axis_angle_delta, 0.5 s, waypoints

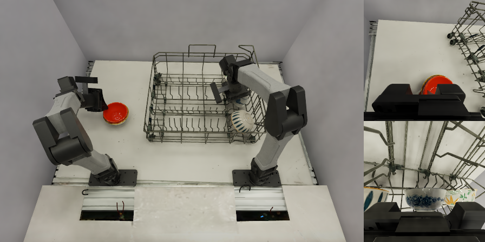R 379 -285 125, 28 -30 -91, 94 27 20, 45. L 311 380 77, 61 -28 -74, -22 -96 18, 18. Camera -193 15 858, 49 0 -87, 0 -100 0

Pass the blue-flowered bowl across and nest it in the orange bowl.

right position: -1.1 1.4 5.2; rotation: 1.00 0.09 0.02 7.3; gripper: 0.0
left position: -3.3 0.4 6.5; rotation: -0.75 0.65 0.08 2.6; gripper: 4.2
